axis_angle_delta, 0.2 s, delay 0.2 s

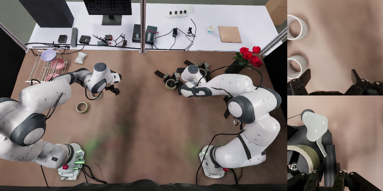R 572 -324 53, 16 -1 -99, 2 -100 1, 32. L 450 247 156, -1 0 -100, -45 -89 0, 88. Camera 3 3 1182, 38 -1 -92, 1 -100 1

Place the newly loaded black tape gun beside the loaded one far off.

right position: 11.1 -7.2 0.8; rotation: 0.70 -0.67 -0.25 1.0; gripper: 0.1
left position: 0.0 0.0 0.0
